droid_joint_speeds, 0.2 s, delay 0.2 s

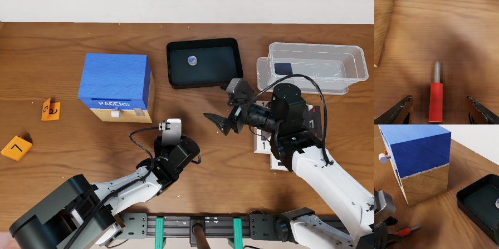R joints 17 76 38 14 -42 -17, 324 -43 204, 47 83 -31, 87 -50 0, 91. L joints -50 89 26 10 -33 -37, 279 79 41, 76 -2 -65, -1 -100 2, 45. Camera 62 33 786, 32 0 -95, 1 -100 0

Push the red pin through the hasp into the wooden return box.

[0.00, 0.00, 0.00, 0.00, 0.00, 0.00, 0.00, 0.07, 0.13, 0.02, 0.18, 0.06, 0.07, 0.51]
